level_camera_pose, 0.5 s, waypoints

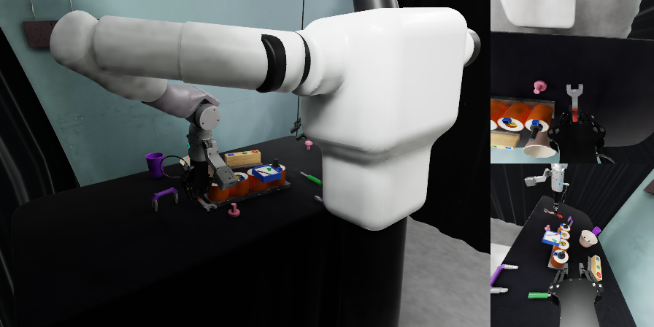R 173 352 1110, -84 46 -29, -49 -42 76, 29. L -139 454 830, -12 98 14, -79 -1 -62, 14. Camera 525, 0 39 92, 100 1 0
R543588528416546471451458576029 L465613457488598514421499438014

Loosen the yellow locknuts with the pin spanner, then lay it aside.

R543588528416545471451458576030 L464623453489598514420500440000
